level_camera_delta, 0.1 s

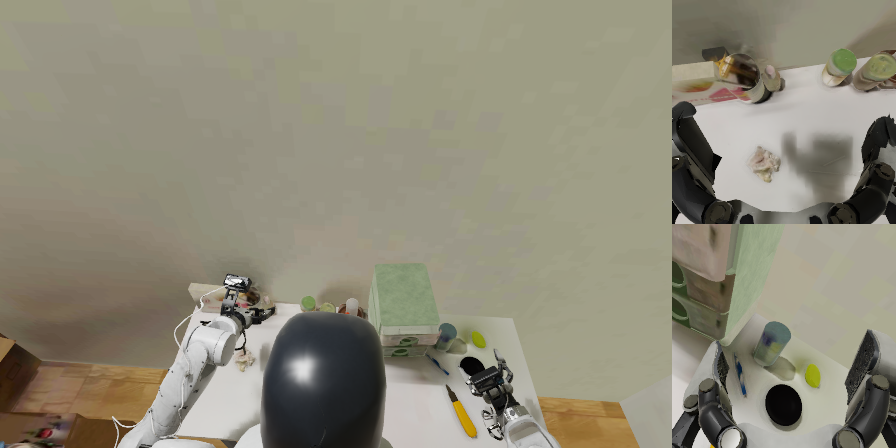R 402 956 399, -27 10 96, 87 -40 29, 103. L -238 930 547, 19 58 79, 98 -2 -22, 120. Camera 1198, 1 72 69, 100 -1 0

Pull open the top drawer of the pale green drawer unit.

R481500497512498487491
